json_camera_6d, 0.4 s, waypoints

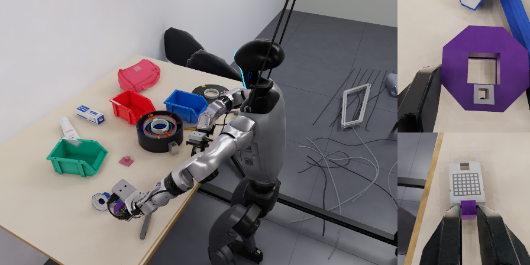R -14 114 1190, -25 95 -20, -95 -19 26, 9. L -234 241 1013, -59 30 75, 55 -52 65, 52. Camera 881, 0 -77 -64
{"right": {"position": [-0.014, 0.114, 1.190], "rotation": [-0.205, -0.258, -0.944, -0.947, -0.193, 0.258], "gripper": 0.009}, "left": {"position": [-0.234, 0.241, 1.013], "rotation": [-0.585, -0.798, -0.144, 0.553, -0.522, 0.649], "gripper": 0.052}}

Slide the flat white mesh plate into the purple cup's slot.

{"right": {"position": [0.004, 0.014, 1.205], "rotation": [-0.219, -0.321, -0.921, -0.897, -0.306, 0.320], "gripper": 0.000}, "left": {"position": [-0.209, 0.176, 1.056], "rotation": [-0.469, -0.882, -0.044, 0.782, -0.438, 0.444], "gripper": 0.011}}
